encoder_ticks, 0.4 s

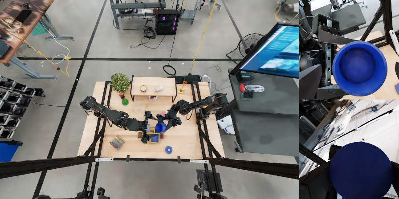R joints 6 90 45 67 -49 -121, -167 -66 326, -81 55 21, -30 -70 65, 60. L joints -26 100 97 -20 -26 9, -172 -32 353, 0 -93 -36, -95 11 -30, 78. Camera -302 11 1037, 42 1 -91, 1 -100 0
2122,3075,2561,2808,1493,668,60,1756,3182,3156,1818,1757,2148,78

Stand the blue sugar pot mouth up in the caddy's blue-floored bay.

2122,3075,2561,2808,1493,668,48,1760,3195,3163,1828,1761,2151,79
